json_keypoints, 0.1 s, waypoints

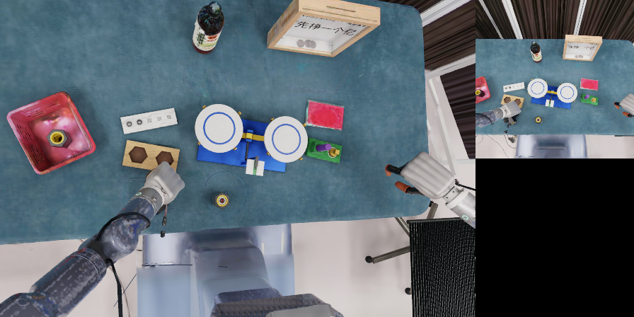R 325 -376 151, -19 18 -97, 72 69 -1, 27, tips -13 97 121, -27 126 139, -29 76 89, -43 78 74, -58 79 61. L 286 241 28, -54 18 -82, 54 -67 -50, 50, tips 8 88 128, 26 130 145, 23 80 76, 40 82 68, 57 81 60. Camera 350 246 894, 5 -25 -97, -3 -97 25
{"right": {"points": [346.9, -397.5, 266.5, 307.8, -391.7, 150.8, 341.4, -359.4, 150.4], "thumb": [-13.0, 97.2, 121.3], "index": [-26.6, 125.5, 138.7], "middle": [-29.3, 75.8, 89.5], "ring": [-42.8, 77.5, 73.5], "little": [-57.8, 78.7, 61.2]}, "left": {"points": [350.7, 219.5, 126.5, 305.2, 217.8, 10.1, 267.1, 264.9, 45.4], "thumb": [8.1, 87.7, 128.3], "index": [26.0, 130.5, 145.0], "middle": [23.4, 80.4, 76.4], "ring": [39.9, 81.6, 68.3], "little": [56.7, 80.7, 60.1]}}

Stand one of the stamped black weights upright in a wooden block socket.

{"right": {"points": [347.7, -398.8, 265.8, 306.0, -393.6, 150.5, 343.4, -357.8, 150.2], "thumb": [-12.7, 97.7, 120.5], "index": [-26.5, 124.6, 138.5]}, "left": {"points": [372.0, 244.7, 117.4, 313.2, 221.8, 8.5, 271.5, 272.7, 46.9], "thumb": [7.7, 89.2, 126.8], "index": [26.0, 129.6, 144.8]}}
